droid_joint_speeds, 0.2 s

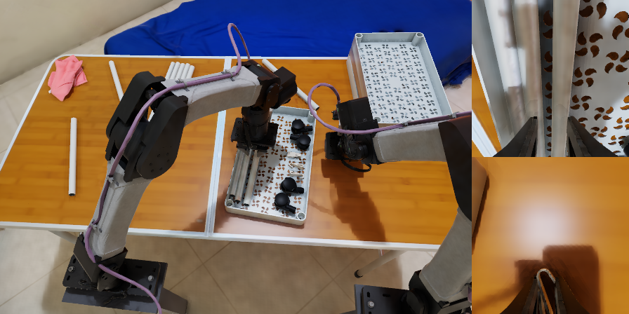R joints 22 108 49 1 8 15, 383 -183 14, 53 6 -84, 9 -100 -1, 12. L joints -40 131 104 -66 1 -34, 325 36 46, -5 3 -100, -10 -99 -2, 21. Camera -78 0 731, 49 10 -87, 11 -99 -5

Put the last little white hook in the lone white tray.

[0.00, -0.26, 0.14, -0.41, -0.01, -0.03, 1.00, 0.25, -0.49, -0.67, 0.19, 0.03, 0.19, 0.77]
